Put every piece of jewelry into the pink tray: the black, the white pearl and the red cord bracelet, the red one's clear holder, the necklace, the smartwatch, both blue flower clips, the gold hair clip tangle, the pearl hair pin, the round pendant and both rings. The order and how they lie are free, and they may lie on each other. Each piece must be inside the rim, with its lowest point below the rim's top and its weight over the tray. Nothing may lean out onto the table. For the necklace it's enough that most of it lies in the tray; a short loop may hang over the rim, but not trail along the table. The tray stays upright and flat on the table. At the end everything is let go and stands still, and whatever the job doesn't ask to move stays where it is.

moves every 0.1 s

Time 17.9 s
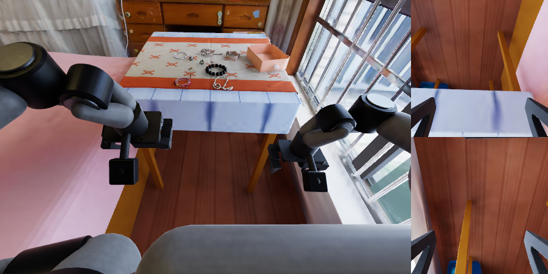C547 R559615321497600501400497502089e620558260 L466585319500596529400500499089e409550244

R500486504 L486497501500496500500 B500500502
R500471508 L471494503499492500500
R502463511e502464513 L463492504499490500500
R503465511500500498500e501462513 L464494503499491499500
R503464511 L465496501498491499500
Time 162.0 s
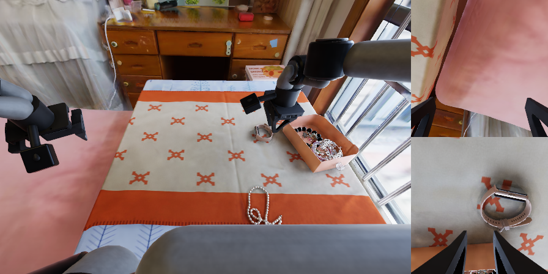C547 R550594348500600501485499599026e604516283 L415585324490597523410501456089e411556235

R495498502
R496499501
R498499499
hold
hold
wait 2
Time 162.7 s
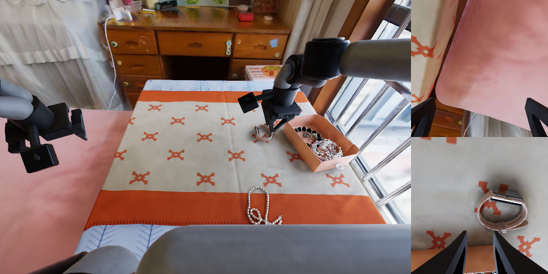C547 R549594348500600501485499599026e603517284 L415585324490597523410501456089e411556235

hold
hold
hold
hold
R500510500500502500500
R500521499
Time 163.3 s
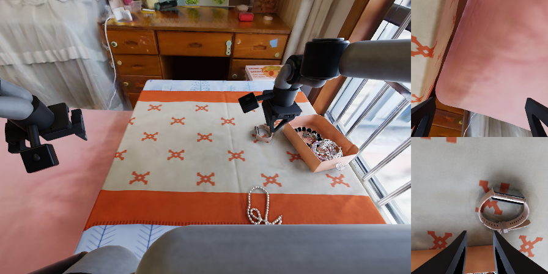C547 R549596348499600500487500599026e603518285 L415585324490597523410501456089e411556235

R499528499
R498528499500501500500
R499522500
R499516501
R499510501
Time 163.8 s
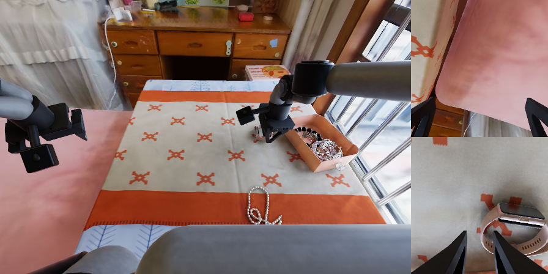C547 R549606348499600498489501599026e603523287 L415585324490597523410501456089e411556235

R500506502
R499503501
R499502501
R499501501501499499495
R500502501501499499495
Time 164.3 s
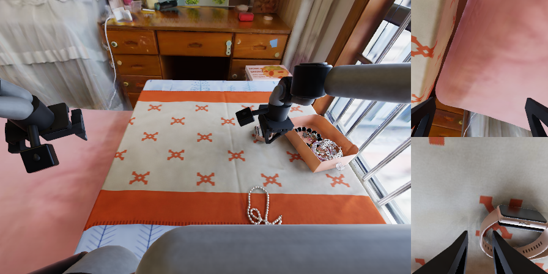C547 R549607348499600498489501599023e603524287 L415585324490597523410501456089e411556235

R500501501501499500490
R500500501501499500490
R500500501501499500491
R500500500501499500494
R500499500500500500495
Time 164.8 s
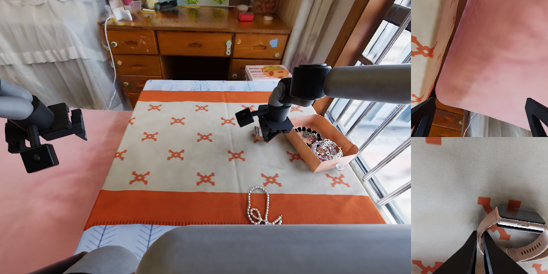C547 R549607348499600500488500599006e603524287 L415585324490597523410501456089e411556235

R500500500500500500495
hold
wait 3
R500495499500500500505
R500491499
R499483499
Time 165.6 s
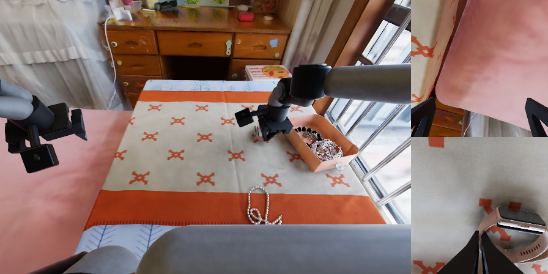C547 R548606348499600500488500599003e603523287 L415585324490597523410501456089e411556235

R500475500
R501471500
R500470501
R500480501
R500491500
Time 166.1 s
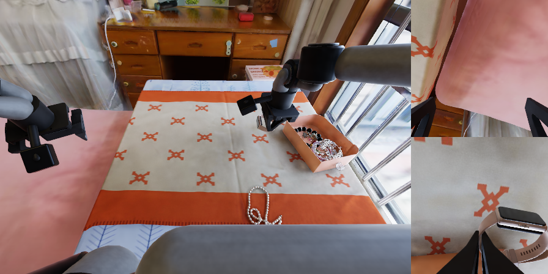C547 R549596349500600501487499599003e603518285 L415585324490597523410501456089e411556235

R499497498
R499497498
R499497498
R500498498
R500498499
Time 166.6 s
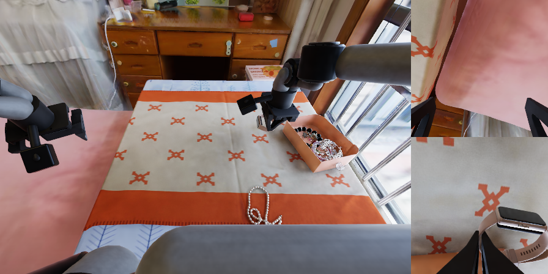C547 R549596348500600501488499599003e603518285 L415585324490597523410501456089e411556235

R500498500
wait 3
R504488500
R508477499
R520477501
R528483502
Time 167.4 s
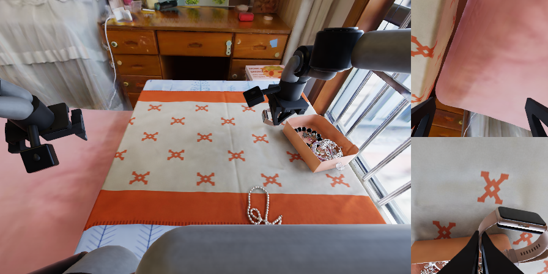C547 R553589348499600500488500599003e605514281 L415585324490597523410501456089e411556235

R535494498
R535498497
R534500498
R535501498
R537501499
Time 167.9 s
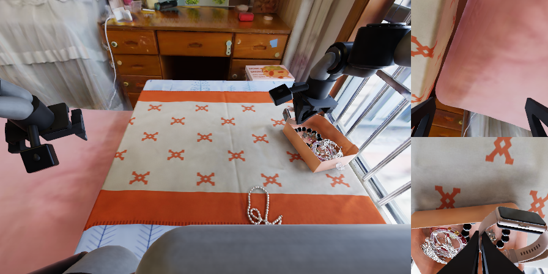C547 R568588347498600500487500599003e610511271 L415585324490597523410501456089e411556235

R538500499
R536503500
R532505500
R521505500
R512509501
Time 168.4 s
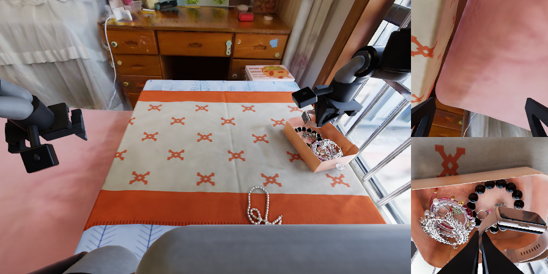C547 R581590346499600499488501599003e613511266 L415585324490597523410501456089e411556235

R507512502
R507514502
R506512502
R505509502
R504509501
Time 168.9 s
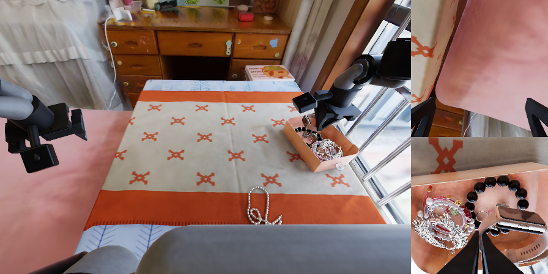C547 R583594346499600499488501599003e613512266 L415585324490597523410501456089e411556235

R502508502
R502509501
R502509501e503507502
R502509501e503507502
R500508500
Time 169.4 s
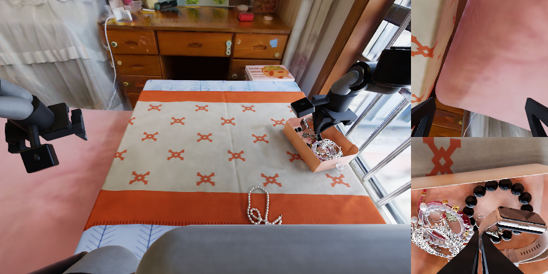C547 R583597346498600499488501599003e614515267 L415585324490597523410501456089e411556235

R502505500
R502502502501500499514
R502501502501500499511
R502501502501500499507
R502501502
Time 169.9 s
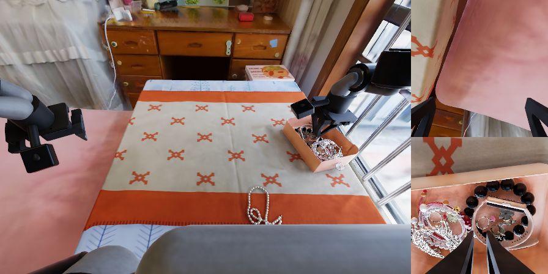C547 R583598346499600499488501599013e614515267 L415585324490597523410501456089e411556235

R502501502
hold
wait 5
R500490500
R499480499
R490477491500492500500
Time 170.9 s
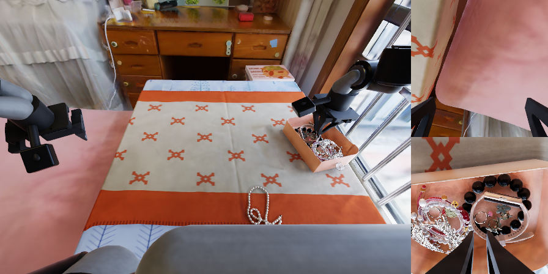C547 R584595346500600500487500599013e614514266 L415585324490597523410501456089e411556235

R482479481500484500500
R476488475499481501500
R478496472499482500500
R478500472499482499517
R477500472499482500517
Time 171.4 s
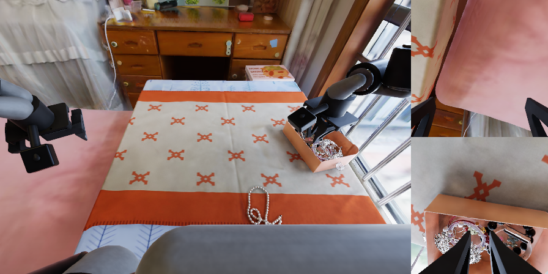C547 R572592334499600500457500590023e615510259 L415585324490597523410501456089e411556235

R477499474500482500523
R478499474500482500514
R476500474500481500521
R476499475500481500515
R475499475500482500511
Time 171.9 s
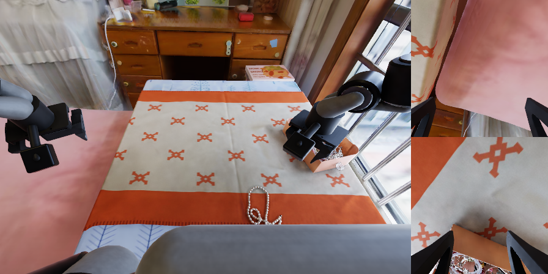C547 R561593321500600499431501572054e615509256 L415585324490597523410501456089e411556235

R476499475500482500500
R476500474500481500500
R476500474500481500500
R475500474500482500500
R475499475501482500500e493492502
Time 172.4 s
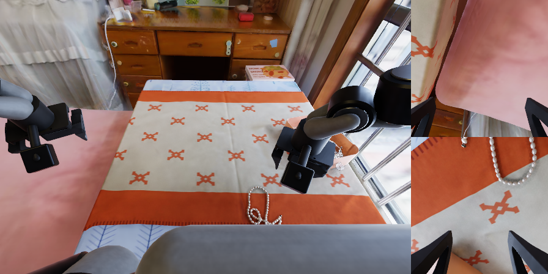C547 R550594308501600499412501548056e614508255 L415585324490597523410501456089e411556235

R474500474500481500500e492490504
R474497478501480500500
R484496490502487500500
R484499484500489501500
R484500485500488501500e492491506
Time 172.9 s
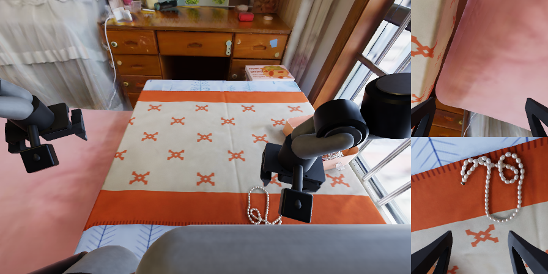C547 R541594299500600499403501525056e612506258 L415585324490597523410501456089e411556235

R482500482500487501500e490489508
R489497491501492500500
R492497495501494500500
R492499491500494500500
R490499489499493500500e490490506
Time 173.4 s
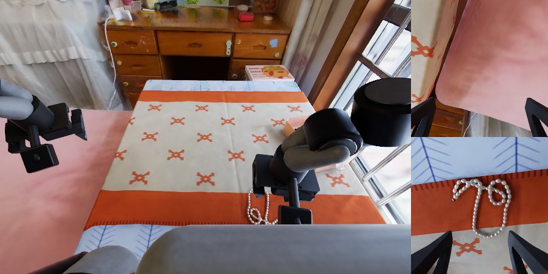C547 R536595294500600500401500513056e609504260 L415585324490597523410501456089e411556235

R491499491499494500500e489487505
R494498496501495499500
R495498497501496500500
R495499494499496500500
R494499494500496500500e491490503
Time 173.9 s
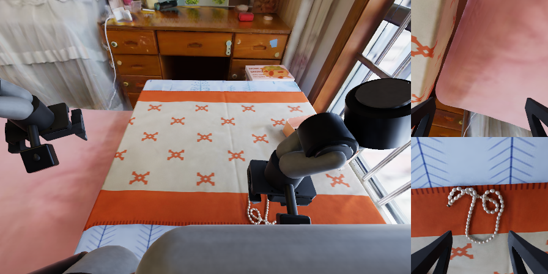C547 R533595292500600500400500507056e606501261 L415585324490597523410501456089e411556235

R494499494500496500500e489487502
R496498497
R498497500
R499499498
R499499498
R499499498
R499499498
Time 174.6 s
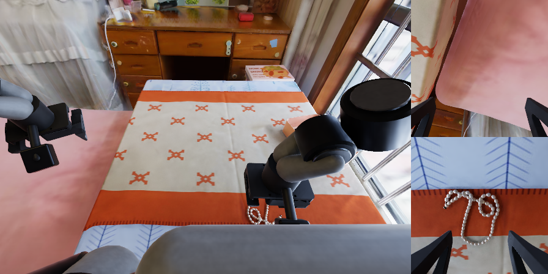C547 R532594291500600501400500504056e604498262 L415585324490597523410501456089e411556235

hold
hold
hold
R499511500
R498523501500501500500
R499529502
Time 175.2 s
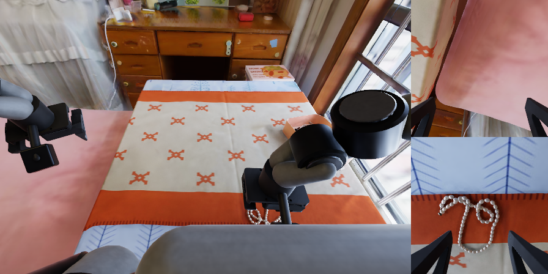C547 R532600291500600500400500504056e603499266 L415585324490597523410501456089e411556235

R498528501500502500500
R499523501e491505520
R499518500e491503516
R500510502
R500505503
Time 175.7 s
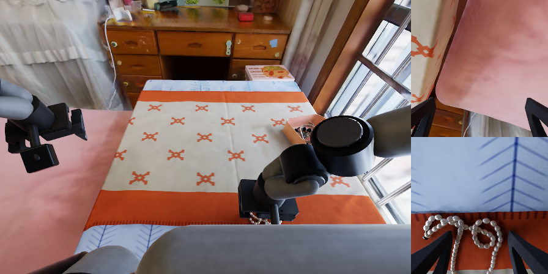C547 R531608290500600500400500506056e600502273 L415585324490597523410501456089e411556235

R501502503
R501501502
R500501502500500500495
R500501502500500500495
R500500502500500500490
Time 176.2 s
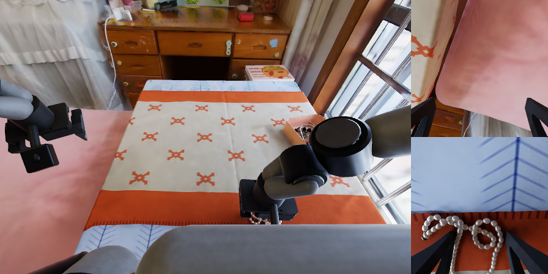C547 R531609290500600500400500506050e600502274 L415585324490597523410501456089e411556235

R501500502500500500490
R501500501500500500490
R501500501500500499490
R501500501500500499490
R500500500500500500490
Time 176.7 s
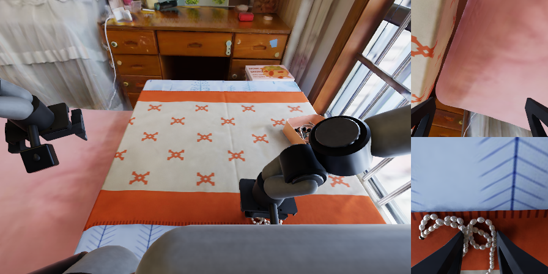C547 R531609291500600500400500506031e600503274 L415585324490597523410501456089e411556235

R501500500500500500490
R500499500500500500490
R500499500500500500490
R501499500500500500490
R501500500500500500490
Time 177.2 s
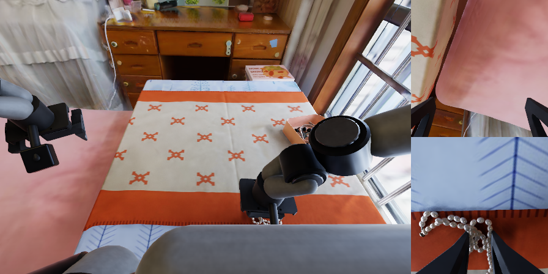C547 R531609291500600500400500506021e600503274 L415585324490597523410501456089e411556235

R500500500500500500495
R500500500500500500495
R500495500500500500495
R500491500500500500505
R500478499
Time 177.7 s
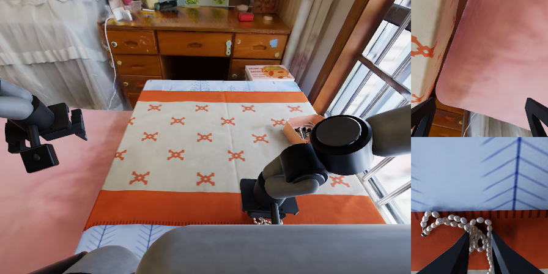C547 R531608290500600499400500505021e600502272 L415585324490597523410501456089e411556235

R499466500
R498460501
R499462501e499479470
R499462500e498480470
R499461502
